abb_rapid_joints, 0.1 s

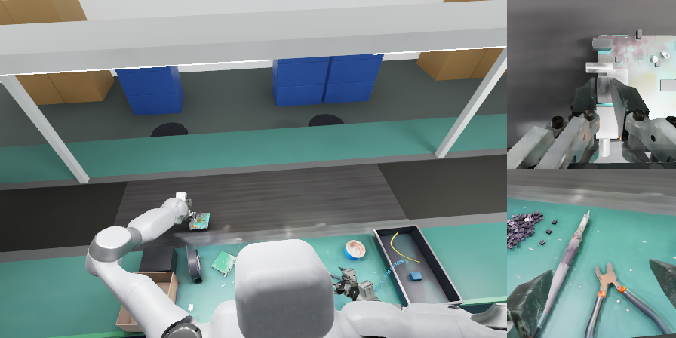R joints -22 -17 -79 136 57 23 23, 292 -287 114, 77 28 -58, 34 -94 0, 87. L joints 143 46 -80 -74 -122 29 -16, 648 340 61, 43 -3 -90, -9 -100 -1, 15. Camera -124 46 1228, 68 -3 -73, -7 -100 -2
T_ROB_R: MoveAbsJ [-21.8,-16.8,-78.7,135.9,56.6,22.6,23.5], vmax, fine, tool0;
T_ROB_R: g_MoveTo 86.8;
T_ROB_L: MoveAbsJ [143.1,46.1,-79.6,-74.1,-121.8,29.0,-16.2], vmax, fine, tool0;
T_ROB_L: g_MoveTo 14.6;

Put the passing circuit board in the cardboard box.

T_ROB_R: g_MoveTo 88.2;
T_ROB_L: MoveAbsJ [143.0,46.2,-79.6,-74.2,-121.8,29.1,-16.0], vmax, fine, tool0;
T_ROB_L: g_MoveTo 0.0;
